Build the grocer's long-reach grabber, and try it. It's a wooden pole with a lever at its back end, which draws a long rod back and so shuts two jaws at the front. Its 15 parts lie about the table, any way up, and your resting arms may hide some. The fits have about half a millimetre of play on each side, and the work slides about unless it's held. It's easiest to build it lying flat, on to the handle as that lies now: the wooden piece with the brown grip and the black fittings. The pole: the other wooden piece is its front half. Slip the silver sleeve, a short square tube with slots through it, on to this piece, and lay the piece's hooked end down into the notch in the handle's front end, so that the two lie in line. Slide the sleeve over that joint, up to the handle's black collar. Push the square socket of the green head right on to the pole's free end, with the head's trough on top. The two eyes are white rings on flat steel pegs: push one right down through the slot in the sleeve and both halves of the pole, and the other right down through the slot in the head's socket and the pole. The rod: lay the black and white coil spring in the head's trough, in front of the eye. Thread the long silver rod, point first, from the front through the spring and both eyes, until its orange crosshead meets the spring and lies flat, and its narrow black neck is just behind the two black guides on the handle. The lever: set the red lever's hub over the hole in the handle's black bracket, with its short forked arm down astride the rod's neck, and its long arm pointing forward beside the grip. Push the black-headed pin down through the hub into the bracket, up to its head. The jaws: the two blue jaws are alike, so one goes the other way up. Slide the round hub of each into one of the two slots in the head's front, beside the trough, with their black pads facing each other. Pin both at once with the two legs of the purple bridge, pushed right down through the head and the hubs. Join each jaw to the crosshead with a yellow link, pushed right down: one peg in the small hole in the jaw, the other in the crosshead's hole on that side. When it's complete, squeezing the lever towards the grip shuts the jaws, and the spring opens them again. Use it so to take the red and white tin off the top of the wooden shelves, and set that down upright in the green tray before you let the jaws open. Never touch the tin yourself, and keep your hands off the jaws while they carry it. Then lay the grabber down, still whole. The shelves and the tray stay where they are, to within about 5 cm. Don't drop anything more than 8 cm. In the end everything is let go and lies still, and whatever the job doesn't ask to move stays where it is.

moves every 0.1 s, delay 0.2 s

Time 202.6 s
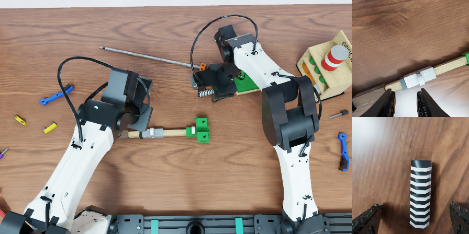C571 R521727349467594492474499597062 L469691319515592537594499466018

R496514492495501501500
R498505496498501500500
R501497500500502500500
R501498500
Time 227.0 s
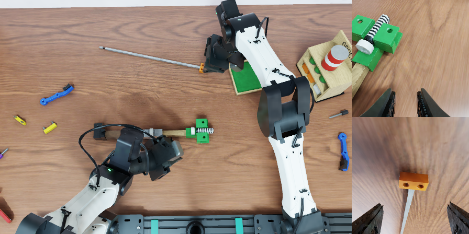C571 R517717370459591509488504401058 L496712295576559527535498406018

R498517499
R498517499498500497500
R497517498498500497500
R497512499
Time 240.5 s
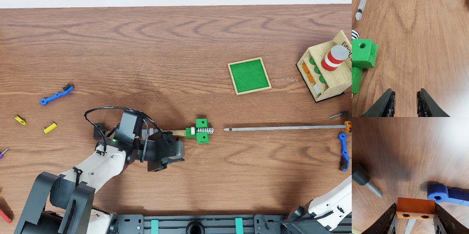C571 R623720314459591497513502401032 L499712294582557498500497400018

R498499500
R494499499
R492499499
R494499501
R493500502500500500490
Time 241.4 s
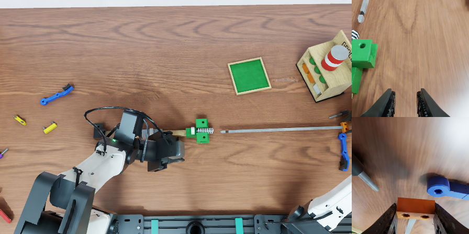C571 R620720313458590496515503401032 L499712294582557498500497400018

R497500501
R498500501
R499500502
R499500502
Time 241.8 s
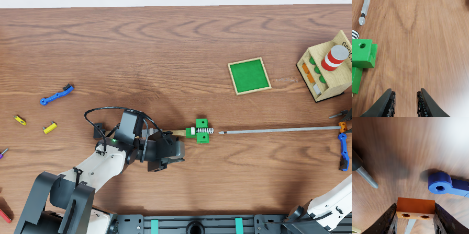C571 R619720313458591496515503401032 L499712294582557498500497400018

hold
hold
hold
hold
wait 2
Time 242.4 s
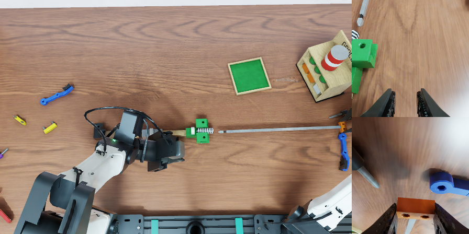C571 R619720313458591497514503401032 L499712294582557498500497400018

hold
hold
hold
hold
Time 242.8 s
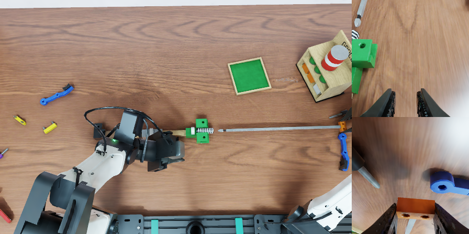C571 R619720313458591497513503401032 L499712294582557498500497400018

R499500500
R497499500
R496499501
R495498501
R495498501
R496498501
R497499501500499500490
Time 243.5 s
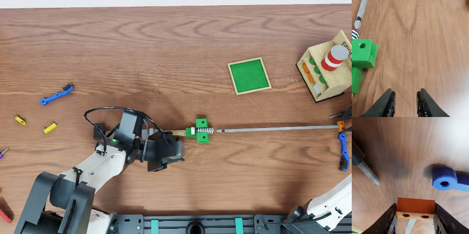C571 R617719314458591497514503401032 L499712294582557498500497400018

hold
hold
hold
hold
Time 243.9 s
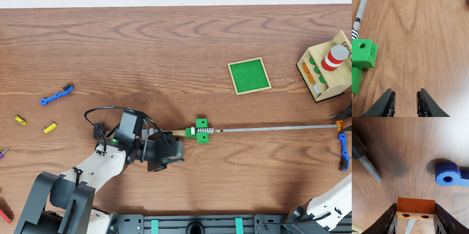C571 R616719314459591496514503401032 L499712294582557498500497400018

hold
hold
R499501499500500501490
R499502499
R499502500
R499502500
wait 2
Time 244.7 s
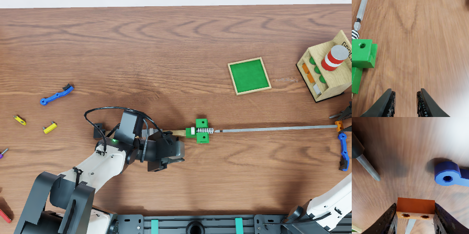C571 R616719314458591496514502401032 L499712294582557498500497400018

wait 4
R500501500499501501490
hold
R501502500
R501502500
R501503500
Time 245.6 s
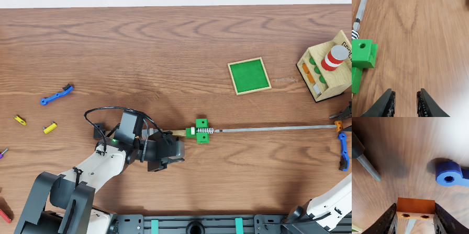C571 R616719314458591497514503401032 L499712294582557498500497400018

R501503500
R501503500
R501503500
R501503500
R501503500
R501503500
R501503500
R501503500
R501502500
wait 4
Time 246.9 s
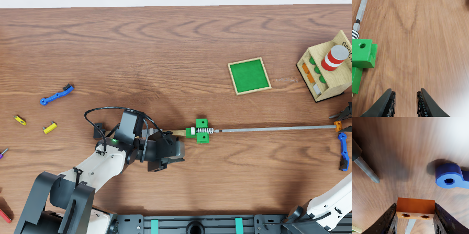C571 R616720314457590496514502401032 L499712294582557498500497400018

hold
hold
hold
R499498500
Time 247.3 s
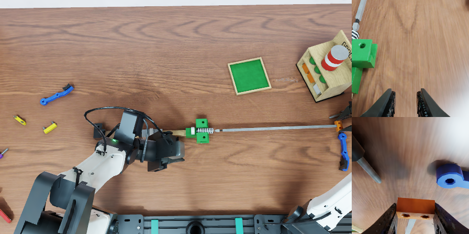C571 R616720314457590496514502401032 L499712294582557498500497400018

R498495500501500499490
R498494500
R497491501502500498490
R496489501503500497490
R494489501503500497490
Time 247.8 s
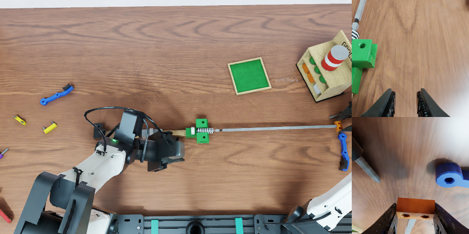C571 R616720314457590496513502401032 L499712294582557498500497400018

R493489501503499498490
R491490500503499498490
R491491500503499498490
R490490500503499498490
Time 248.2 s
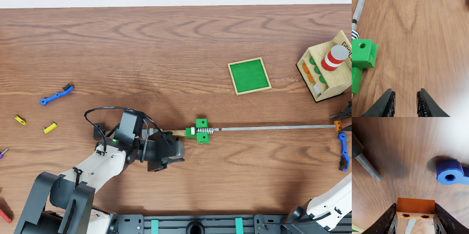C571 R615719314457590496513502401032 L499712294582557498500497400018

R491490500503499498490
R491490500503499498490
R491491500503499498490
R492491500504499498490
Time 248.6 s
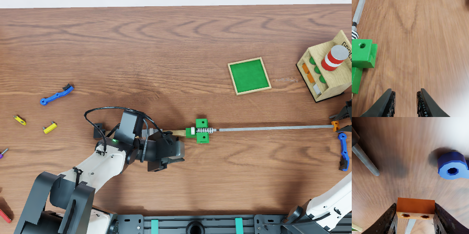C571 R613719314457590496513502401032 L499712294582557498500497400018

R493491500504499498490
R494491500503499498490
R495491501503499498490
R496494500502499499490
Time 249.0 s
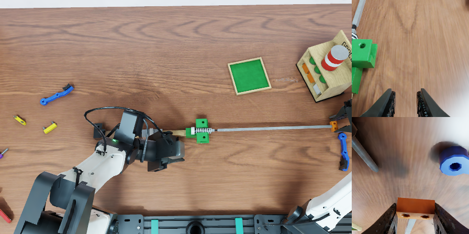C571 R612719314457590497513503401032 L499712294582557498500497400018

R496497500
R496500499501500500490
R496503499500500500490
R496502499
R496502498
R496502498
R496502498
R496502498
R496502498
R496501498
